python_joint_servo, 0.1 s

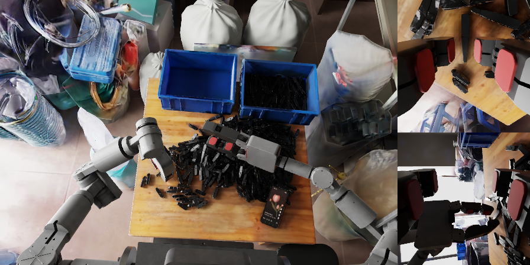R joints -52 49 35 -99 -64 -24 -154, 539 7 161, 38 91 -17, -7 -15 -99, 106. L joints -141 -95 146 -89 -44 118 -20, 419 199 20, -1 0 -100, -80 -60 1, 46. Camera 41 17 1291, 41 3 -91, 6 -100 0
right.servo_j([-0.907, 0.852, 0.610, -1.729, -1.119, -0.418, -2.691])
right.gripper.move(0.106)
left.servo_j([-2.459, -1.666, 2.553, -1.554, -0.771, 2.067, -0.343])
left.gripper.move(0.046)

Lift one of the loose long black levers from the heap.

right.servo_j([-0.931, 0.849, 0.608, -1.746, -1.122, -0.398, -2.708])
left.servo_j([-2.457, -1.666, 2.555, -1.553, -0.769, 2.066, -0.339])
left.gripper.move(0.044)
